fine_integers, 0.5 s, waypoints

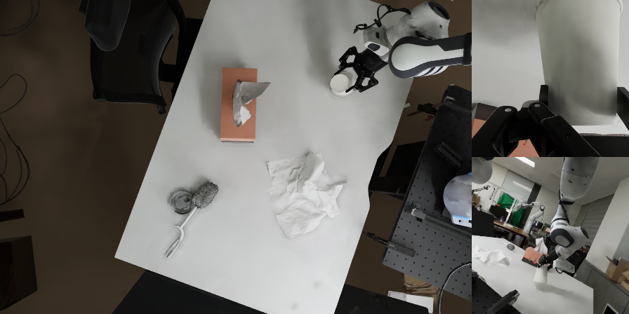R 511 -193 120, 30 46 -83, -82 58 3, 64. Camera 708 237 1269, 2 -5 -100, -91 -41 0
51091,-19254,12033,-11913,23226,3960,6400

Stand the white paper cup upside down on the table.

52812,-21260,10710,-8707,20075,4989,6318
